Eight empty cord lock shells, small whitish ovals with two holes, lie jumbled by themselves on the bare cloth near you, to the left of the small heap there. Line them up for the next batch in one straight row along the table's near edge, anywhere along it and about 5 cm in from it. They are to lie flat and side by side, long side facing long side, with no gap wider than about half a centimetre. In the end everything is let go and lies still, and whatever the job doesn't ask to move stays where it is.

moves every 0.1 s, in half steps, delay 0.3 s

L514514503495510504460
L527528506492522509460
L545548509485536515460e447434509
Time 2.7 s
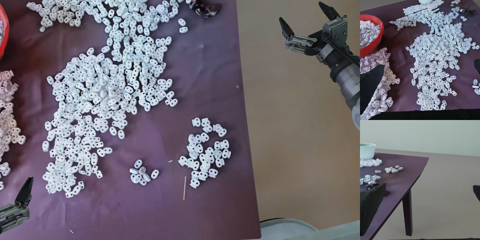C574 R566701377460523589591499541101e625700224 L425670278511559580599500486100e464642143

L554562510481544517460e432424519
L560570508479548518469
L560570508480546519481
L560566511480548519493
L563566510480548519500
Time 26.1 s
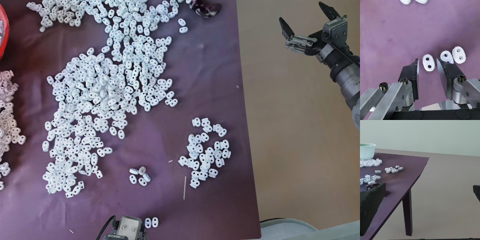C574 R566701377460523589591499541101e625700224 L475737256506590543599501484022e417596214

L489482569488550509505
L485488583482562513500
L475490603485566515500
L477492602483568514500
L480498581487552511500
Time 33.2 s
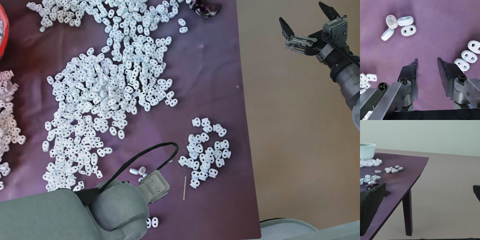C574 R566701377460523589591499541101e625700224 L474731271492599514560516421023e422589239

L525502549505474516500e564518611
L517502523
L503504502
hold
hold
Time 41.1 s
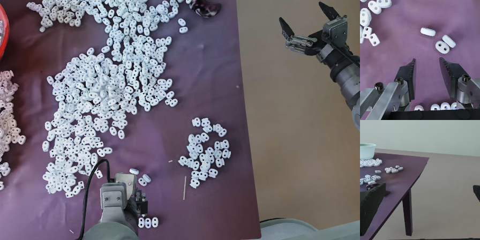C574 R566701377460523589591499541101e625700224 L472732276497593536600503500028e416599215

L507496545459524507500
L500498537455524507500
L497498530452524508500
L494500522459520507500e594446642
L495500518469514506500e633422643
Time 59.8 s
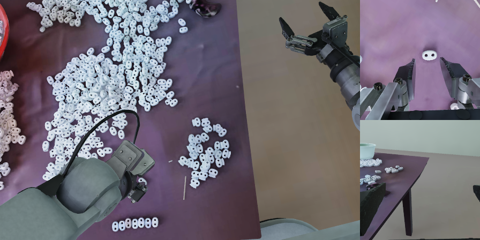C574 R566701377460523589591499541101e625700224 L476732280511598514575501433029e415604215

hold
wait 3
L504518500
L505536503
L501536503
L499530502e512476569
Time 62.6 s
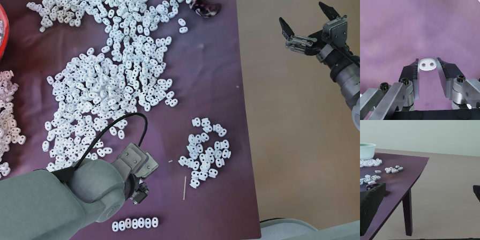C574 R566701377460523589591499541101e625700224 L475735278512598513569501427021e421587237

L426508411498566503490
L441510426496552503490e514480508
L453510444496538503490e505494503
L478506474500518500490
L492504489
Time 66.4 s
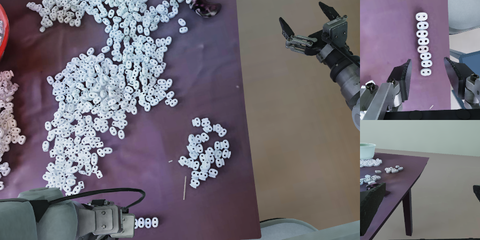C574 R566701377460523589591499541101e625700224 L467718255517599502505501400039e440556232

hold
hold
hold
hold
hold
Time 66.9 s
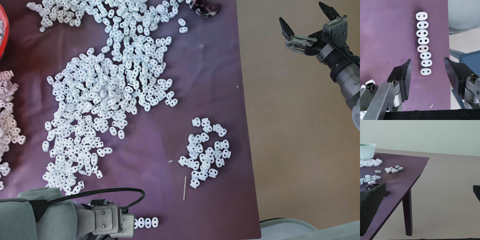C574 R566701377460523589591499541101e625700224 L466718255517599502505501400039e440556232

hold
hold
hold
hold
hold
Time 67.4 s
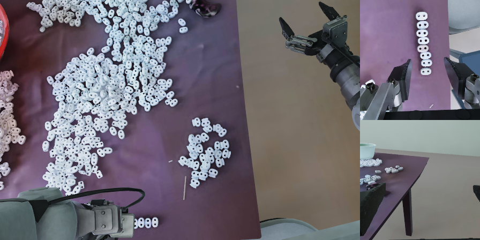C574 R566701377460523589591499541101e625700224 L466718255517599502505501400039e440556232

done
